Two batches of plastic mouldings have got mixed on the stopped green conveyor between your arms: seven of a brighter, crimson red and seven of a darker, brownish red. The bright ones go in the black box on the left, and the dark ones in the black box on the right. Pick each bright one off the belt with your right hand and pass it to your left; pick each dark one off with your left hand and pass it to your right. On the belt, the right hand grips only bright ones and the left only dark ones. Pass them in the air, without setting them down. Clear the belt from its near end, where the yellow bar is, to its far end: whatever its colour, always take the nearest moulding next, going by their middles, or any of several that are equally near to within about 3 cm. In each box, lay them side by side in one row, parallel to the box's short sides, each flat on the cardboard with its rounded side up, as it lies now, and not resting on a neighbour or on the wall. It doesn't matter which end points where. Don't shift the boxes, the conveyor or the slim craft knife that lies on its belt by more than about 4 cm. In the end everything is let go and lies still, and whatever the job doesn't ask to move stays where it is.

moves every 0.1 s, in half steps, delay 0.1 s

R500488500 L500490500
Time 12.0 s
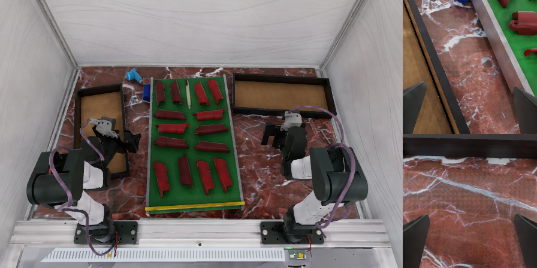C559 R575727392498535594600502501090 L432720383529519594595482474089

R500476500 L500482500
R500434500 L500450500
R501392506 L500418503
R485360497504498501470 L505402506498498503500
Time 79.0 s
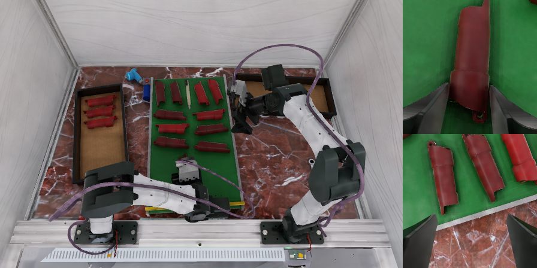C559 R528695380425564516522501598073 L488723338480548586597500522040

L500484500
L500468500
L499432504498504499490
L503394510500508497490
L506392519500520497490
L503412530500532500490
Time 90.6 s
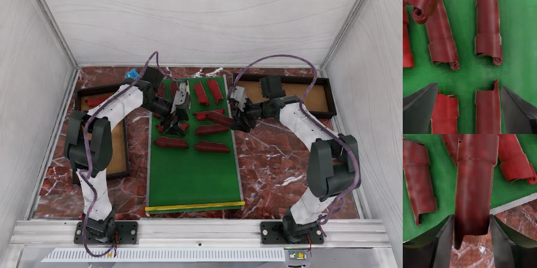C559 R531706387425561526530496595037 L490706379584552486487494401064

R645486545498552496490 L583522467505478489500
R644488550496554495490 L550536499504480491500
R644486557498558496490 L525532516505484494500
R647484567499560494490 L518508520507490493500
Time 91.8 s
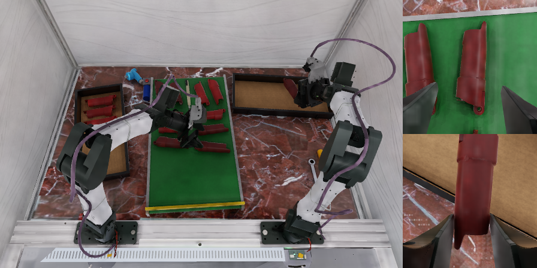C559 R596705416469565570592501540037 L503709373587548496496499400064

R664514577500570493490 L504510491
R642530563500560493490 L506510492
R619544551503552492490 L506510492
R579540530504536491490 L505508494
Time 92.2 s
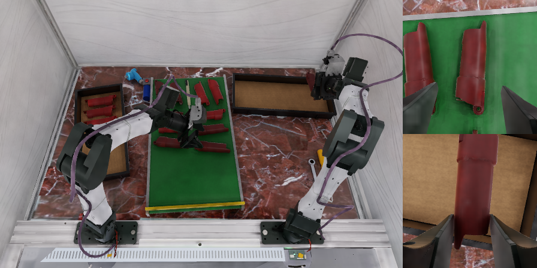C559 R616711427490567574599501513037 L503710373587548496496499400064

R552528520507524490490 L504504495
R537506514507516490490 L504506495
R530498507507512490490 L504504495
R528498503504510491490 L502502497
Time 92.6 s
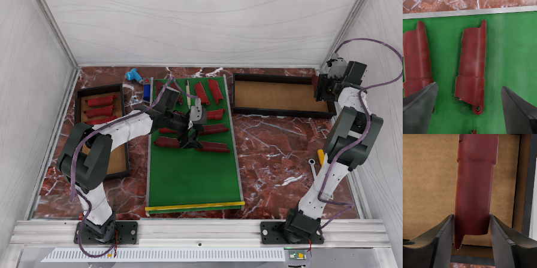C559 R621716429497566575600501504037 L503710373587548496497498400064

R524500500501508491490 L502502497
R524502498500508493490 L502502497
R524502498500508493490 L504502495
R524502498500508493490 L504502495
R524502498500508493490 L502502497
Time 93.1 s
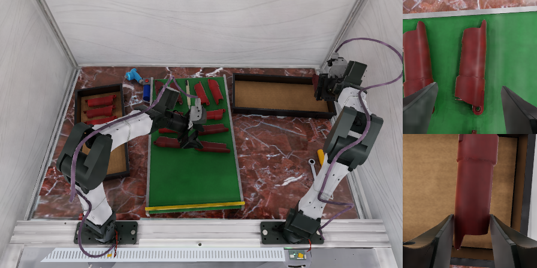C559 R621716430497566575600500504037 L503710373587548496497498400064

R524502498500508493490 L502502497
R524502498500508493490 L502502497
R521502498500508493490 L502502497
R517502497501506496490
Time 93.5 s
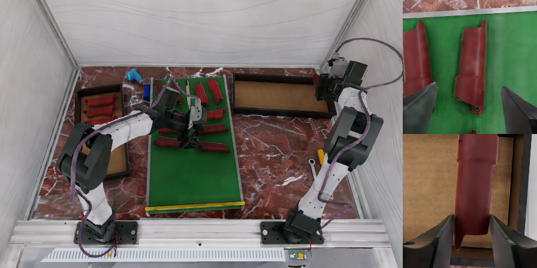C559 R622716430499566575600499502037 L503711372588548496497498400064

R508502499
R504502498
hold
hold
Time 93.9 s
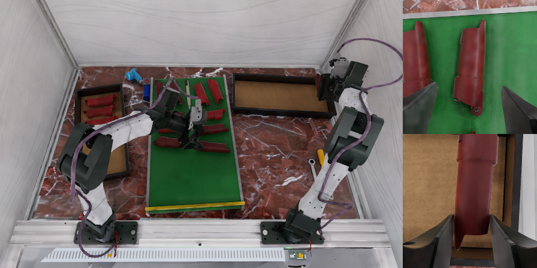C559 R624716430501565576600498500037 L503711372588548496497498400064

hold
R503510500 L503506500500500500493
R503518500499502502490 L504512501500500500493
R502534501 L504528501500500500495
R503550502 L503540500
R502562501 L502552501
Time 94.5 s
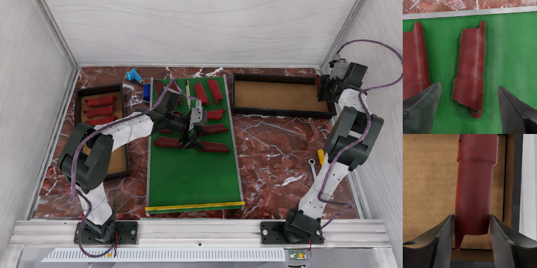C559 R624718430502566576600498500037 L504712372588548496497499400058

R502562501 L502552501
R503550502 L504542505
R505536506 L504532508
R506518509 L504520508
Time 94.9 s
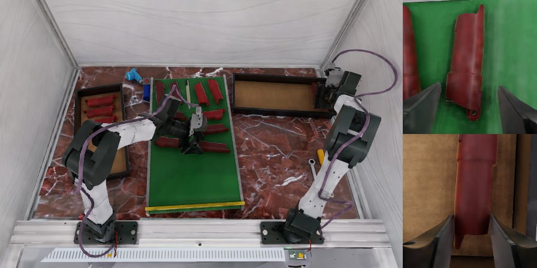C559 R624729429501567574600499500037 L503720371587549496497497400058

R504510508 L503514507
R503504507 L502510504
R500502503 L502506504
L500506503
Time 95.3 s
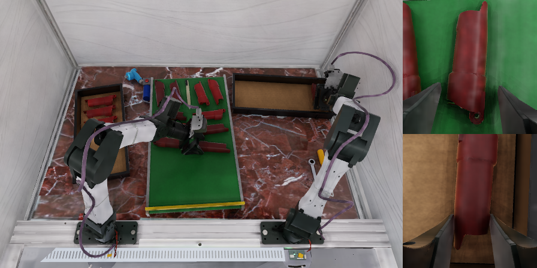C559 R624730430502566575600498499037 L504722372588548496497498400058

R500504500 L502506501
R500504500 L500506500
R500504500 L500506500
R500504500 L500506500
R500504500 L500506500
R500504500 L500506500
R500504500 L500506500
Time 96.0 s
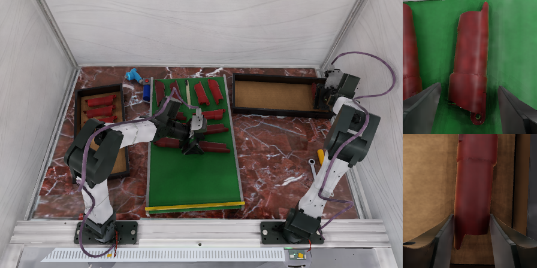C559 R625730430502566575600498499037 L504722372588548497497499400058

L500506500
L500506500
hold
hold
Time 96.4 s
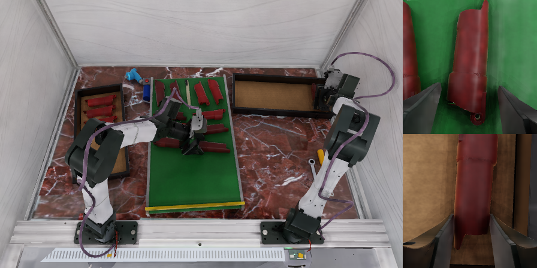C559 R625731430502566575600498499037 L504723372588548496497498400058

hold
hold
R498500499500500500514 L502498501500502500460
R498500499500500500509 L502498501500502500460
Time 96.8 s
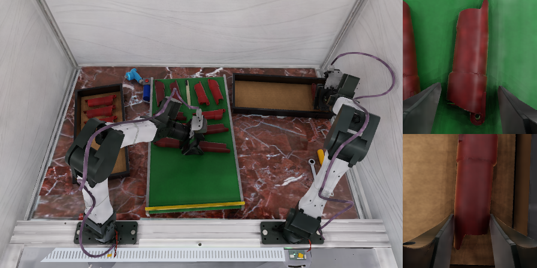C559 R625731430502566575600498499037 L504723372587548496497498400051

R498500499500500500508 L502498501500502500471
L500496500500500500477
L502496501500500500477
L502496501500500500477
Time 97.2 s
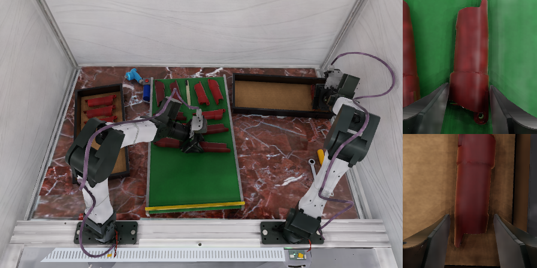C559 R625731430502566575600498499046 L504723372587548496497498400041

R498484499 L502480501
R497468500 L502464501
R494426498500498500500 L498418506500502500490
R490384497500496500500 L496374509
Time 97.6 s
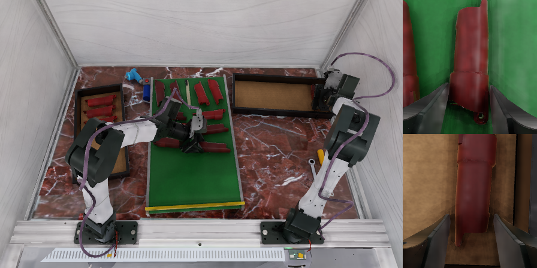C559 R624731429501567575600499499046 L504723372587549496497497400041

R454354482503480500528 L486360537504512498490
R419334466507466497528 L473368554505524496490
R378352444507450497521 L462422559501530498490
R353384431504440501500 L456488550490532500490
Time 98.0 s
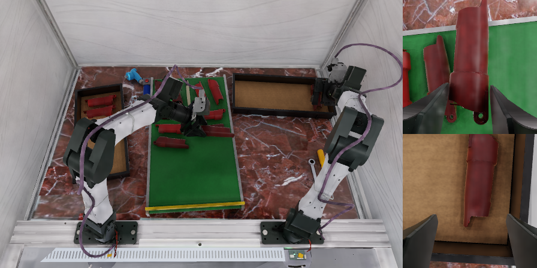C559 R621716427498566575600499504073 L505703382588548495492504400041

R331432420498432503500 L470538508482528504490
R327460412495430504500 L488538482482526502490
R331468410495430504500 L497506470488518496490
R334462409498430503500 L502474480496512492490
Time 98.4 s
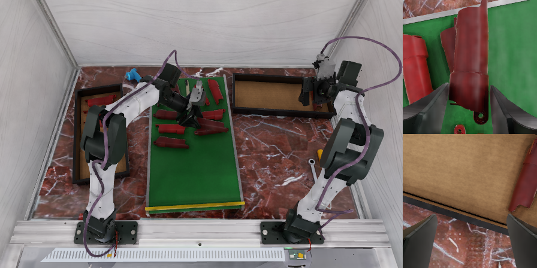C559 R601705417478566572595499531073 L501709388584552484482499402041

R334454412500430503500 L505466484497508490490
R334458412500430503500 L505468486497506490490
R333466407500430503500 L505470486497506490490
R334474405498430503500 L505470486497506490490
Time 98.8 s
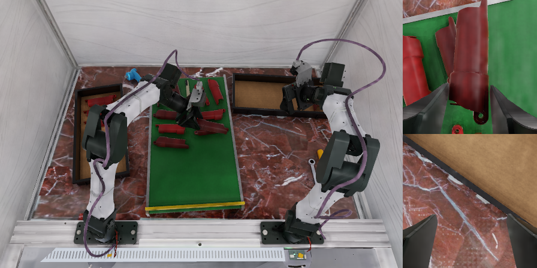C559 R578700406457566562582499558073 L501709388584552482480498402041

R337480402496432505500 L505470486497506490490
R338480403496432505500 L505470489497506490490
R341484402496434505500 L505470489497506490490
R342486401496436505500 L505470489497504490490
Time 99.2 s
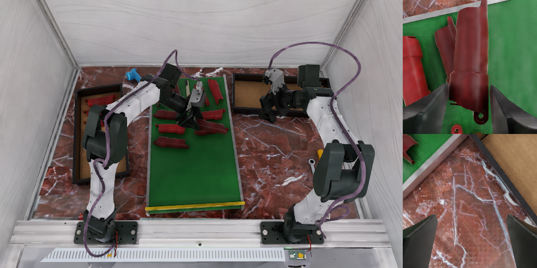C559 R555699395440566545560499580073 L501709388583552482480498402041

R350494407496440505500 L504474488497504490490
R357500411496444505500 L505476486495504489490
R377514431498456506500 L505476486495504489490
R395528451496466505500 L505476486497504490490
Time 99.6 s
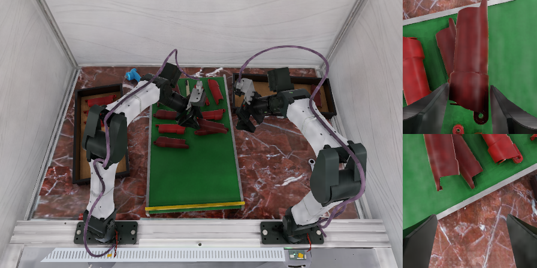C559 R532699385430566527535500594073 L501709388584552482480499402041

R420538474496478505500 L504476488496504492490
R433542494499488504500 L504476488496504492490
R452534498499494504500 L504476488497504490490
R464522499 L504476488497504490490
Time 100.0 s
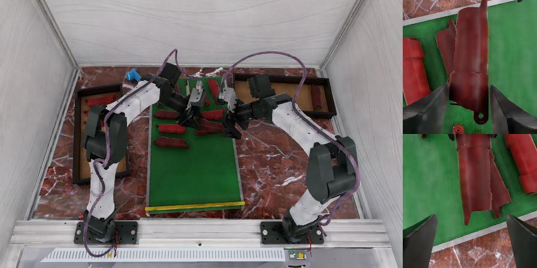C559 R520705381427566518525501597073 L501709388584552482480499402041

R477506501 L504478488496504492490
R484502498 L504478488496504492490
R487504493 L504476488497504490490
R490506490 L504476488497504490490
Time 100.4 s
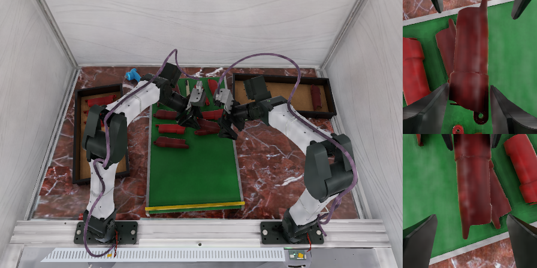C559 R518706382426564520525500597073 L501709388584552482480499402041

R489506487 L504476488497504490490
R489506487496496499500 L504476488497504490490
R491506486496496499500 L504476488496504492490
R491506486496496499500 L503478490496504492490
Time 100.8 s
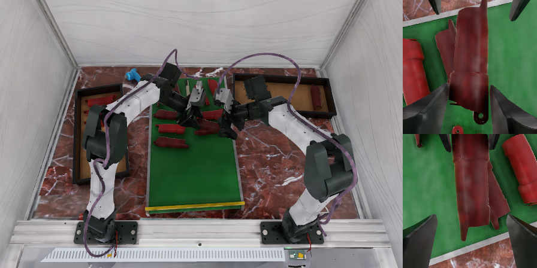C559 R518706382426564520525499597073 L501708387584551481479499402040

R491506486496496499500 L501482491497502493490
R491506486496496499500 L500482493
R491506486496496499500 L501484496
R491506486496496499500 L500484497
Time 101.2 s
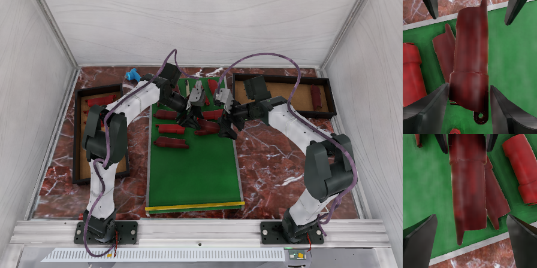C559 R518706382426564520525499597073 L502708387585549480478498402040

R492506487496496499500 L498486496
R496506492 L498486496
R499504494 L498486496
R501504496 L498486496
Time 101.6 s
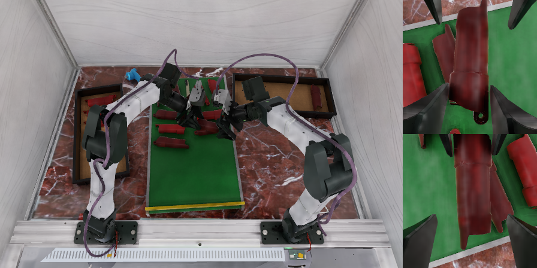C559 R517707381426564519524500597073 L502708387585549480478498402040

R499500494 L498486496
R499500494 L498486496
R501500496 L497488498
R501500496 L497488498
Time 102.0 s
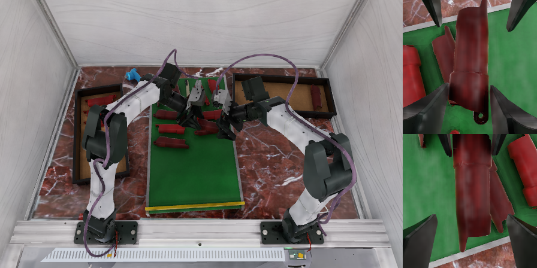C559 R517707381426564518524500597073 L502707386585548479478497402040

R501500496 L497490498
R499500494 L496492499
R500500493 L496492499
R501500496 L496492499
R501500496 L496492499
R503502500491500496487 L497496500
R505504504485502494487 L499498502
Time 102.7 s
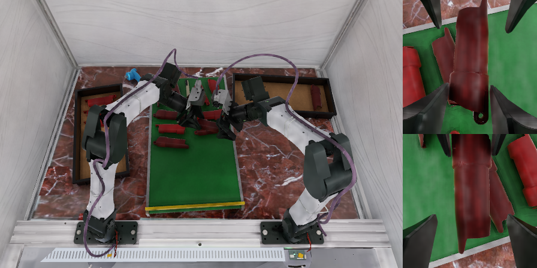C559 R517707381426564518524500597072 L502707386585548479478498403040

R504500505486502495460
R503490507492502497460
R503484502498502499464
R503482502500502500480
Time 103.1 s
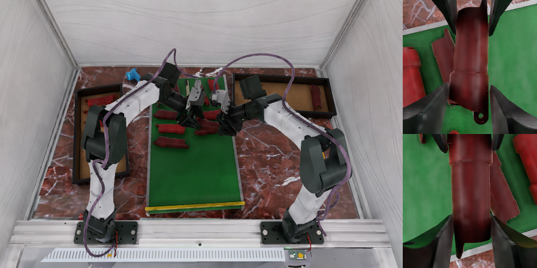C559 R517710381428567514524506597037 L502706386586547479478498403040

R502484504500502500480 L499502502
R503484502500502500480 L499502502
R503484502 L499502502500500500525
R502484504 L498502503500500500525
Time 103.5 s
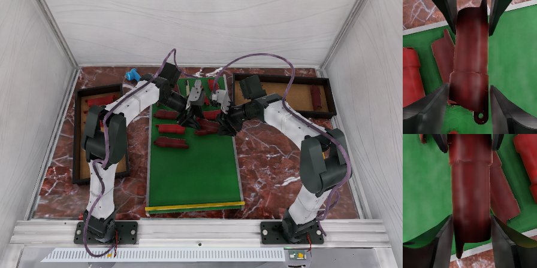C559 R517710381428568514525506597037 L502706386586547479478497403041

R502484504 L498502503500500500522
R504482505
R503482507
R503482507 L498502503
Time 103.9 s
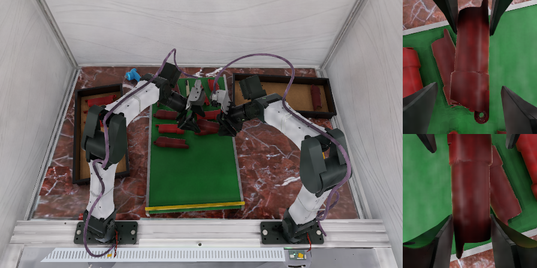C559 R517710381428568514525507597037 L502706386586547479478498403064

R503482507
R503482507 L486500505
R501482508 L475498507
R516478505 L436490513
R530474499 L406482521
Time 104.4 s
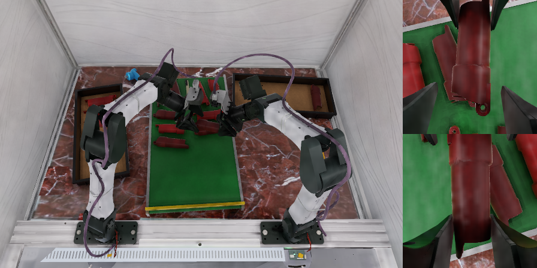C559 R517710381428568514525507597037 L500706387586547480478498402064

R569466513503514502490 L379474504500494500494
R606454527506526502490 L364480476496490502494
R635450548509540504490 L370502431492486504495
R645450555509548504490 L384500401495482504500
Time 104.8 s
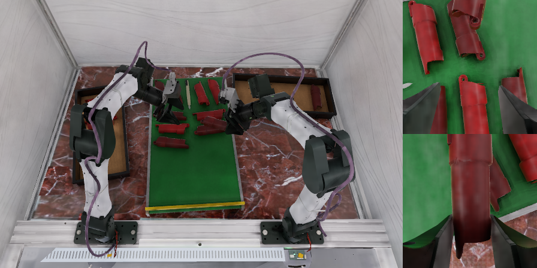C559 R527708384430569520534508594037 L480703390587547486485500401059

R643462562508554503490 L420520410499486502500
R640470566506558502490 L448544435503488500500
R639474574507562500490 L479560475504494501500
R641472582510564500490 L494564495
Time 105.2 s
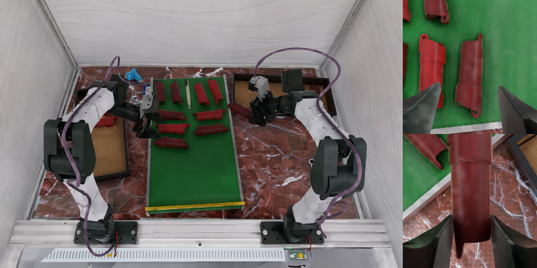C559 R549705393438568539559507581037 L466705375588547493494497400058

R643474589513568499490 L502538511
R647476597513570499490 L503522512
R649476605514570498490 L503518507
R651474609515572496490 L501520498
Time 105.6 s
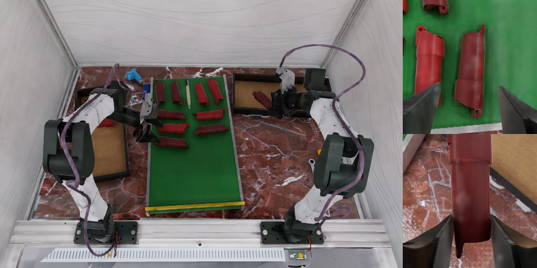C559 R570706403454568557582507557037 L466709376588547495494501400058

R652474610516572495490 L501520496
R655476607515574493490 L501520496494500501500
R656484608516574492490 L501518496494500501500
R659490605516574492490 L501518496494500501500
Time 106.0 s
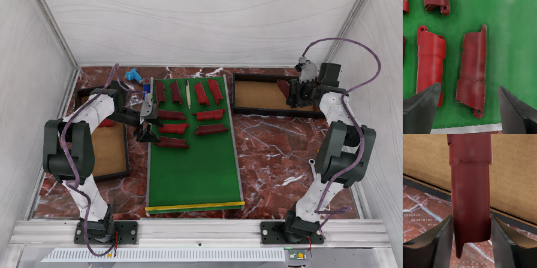C559 R590708417477568569596505528037 L466709376588547496494501400058

R637508587516564492490 L501518496493500503500
R616522572516554492490 L501518496493500503500
R579518547515536493490 L501516496494500501500
R553506539515524493490 L502516497494500501500
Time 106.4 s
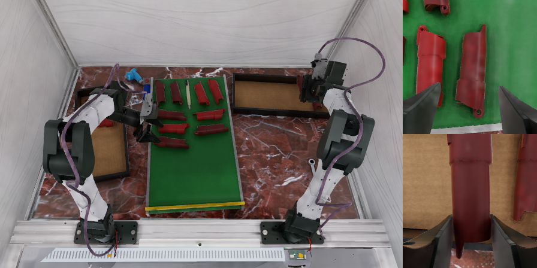C559 R606717427498569572600502500037 L466709376588547496494501400058

R538484530517514493490 L502516497
R532474523515510493490 L502518497494500501500
R527474517512508494490 L501516496494500501500
R526480512509506494490 L501516496493500503500
